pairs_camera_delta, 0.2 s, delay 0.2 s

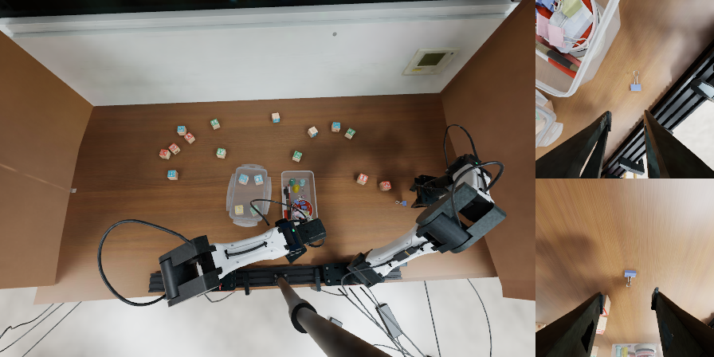R 537 69 890, -10 32 94, -14 93 -33, 57. L 76 225 813, 9 31 95, 58 75 -30, 38. Camera 918, 0 -36 -93

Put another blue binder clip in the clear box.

R: position x=-2 y=+19 z=+32 rotation rx=-1.3 ry=-2.0 rz=+1.3 grip=+1 | L: position x=+20 y=+6 z=+12 rotation rx=+1.6 ry=+0.6 rz=-1.1
